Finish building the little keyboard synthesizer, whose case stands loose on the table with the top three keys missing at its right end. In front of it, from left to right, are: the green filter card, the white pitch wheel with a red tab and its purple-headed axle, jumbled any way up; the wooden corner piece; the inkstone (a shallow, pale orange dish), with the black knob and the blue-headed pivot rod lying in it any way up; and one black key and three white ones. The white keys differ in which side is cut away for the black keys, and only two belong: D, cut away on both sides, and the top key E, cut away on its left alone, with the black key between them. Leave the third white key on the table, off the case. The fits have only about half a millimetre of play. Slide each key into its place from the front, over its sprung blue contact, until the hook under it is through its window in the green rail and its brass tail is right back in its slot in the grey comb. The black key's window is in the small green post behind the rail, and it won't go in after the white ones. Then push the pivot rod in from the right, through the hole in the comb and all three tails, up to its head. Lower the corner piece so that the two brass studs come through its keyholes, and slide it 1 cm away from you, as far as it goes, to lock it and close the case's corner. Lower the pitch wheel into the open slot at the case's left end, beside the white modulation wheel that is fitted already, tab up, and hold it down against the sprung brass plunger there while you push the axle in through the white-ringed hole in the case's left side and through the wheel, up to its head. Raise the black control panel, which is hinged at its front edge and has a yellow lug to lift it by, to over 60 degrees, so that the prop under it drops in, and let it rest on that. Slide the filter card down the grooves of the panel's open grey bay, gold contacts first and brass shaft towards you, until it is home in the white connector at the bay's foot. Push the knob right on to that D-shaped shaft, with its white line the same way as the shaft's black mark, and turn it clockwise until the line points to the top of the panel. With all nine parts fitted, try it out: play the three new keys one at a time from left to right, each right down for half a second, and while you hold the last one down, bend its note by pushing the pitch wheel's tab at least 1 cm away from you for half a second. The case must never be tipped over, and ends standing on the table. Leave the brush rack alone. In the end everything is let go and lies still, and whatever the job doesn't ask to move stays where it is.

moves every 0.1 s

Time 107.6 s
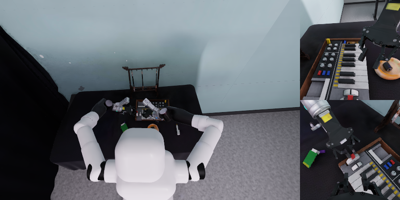C556 R484781412437564545558500581029e590711345 L467794420582557511508508401011e400715347

L500507499
L500503499
hold
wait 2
R512503510497506498500 L500500500500500500520
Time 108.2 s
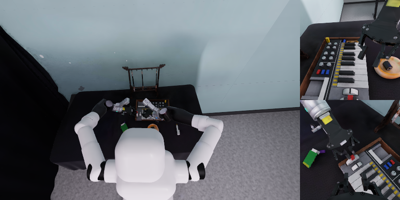C556 R485782412438565545559501581029e590711345 L467795420582557511508507401013e401715347

R523506519494512497500 L500500500500500500520
R518502517496509498500 L500500500500500500516
R518502517496509498500 L490491498499497501500
R523505521493513496500 L480481497499495501500
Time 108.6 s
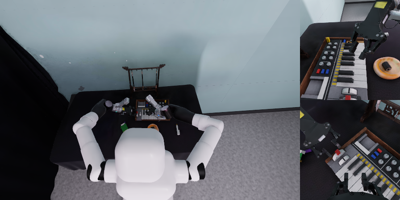C556 R494784419448571548571505570029e590711345 L465793419581557512511506401030e398713346

R517502516496509497500 L482483500500496501500
R515501516497509498500 L489490500499491502500
R523505521494513497500 L491494498498486503500
R517503516496509498500 L493494497498491501500
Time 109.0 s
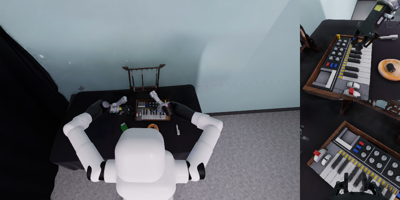C556 R502786426459577549581507558029e588711347 L460789419577559522524505403030e389707341

R516502516497509498500 L494495497498490501500
R522505520495513497500 L493496499498485503500
R517503516496510497500 L495496497498490502500
R516503516497510498500e493507503 L496495497498490501500
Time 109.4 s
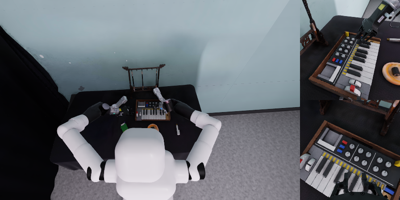C556 R510788432469581550589507544029e586711348 L458788419571562533540503408030e384703337

R522505520496513497500e491508504 L493495499498485501500
R517505514496510498500 L495496498499490501500
R515504515497510498500 L496495498499490501500
R522505520497514497500 L494494500499485501500e488502485
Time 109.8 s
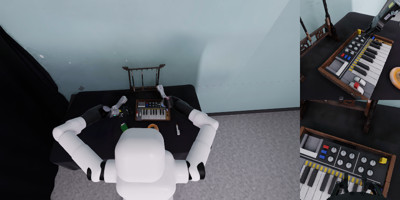C556 R519790439481584550596505528029e583713350 L455787419562565545557502418030e380702333

R516504515498510498500 L497495498499490500500e491504488
R516504514498510498500 L497496497499490499500
R520505517497512497500 L494496499500486500500
R516504515497510498500 L496497497500489500500
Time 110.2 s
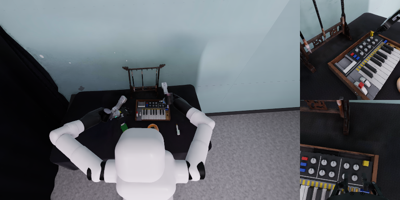C556 R527792446492587549599503512029e578714352 L453785418553565554570502429030e377703328

R511505512498508498500 L498498497499491499500
R511507510498507498500 L496498499499491499500
R509507508498506499500 L497498498500492500500
R508506507499505499500 L497498499500493500500
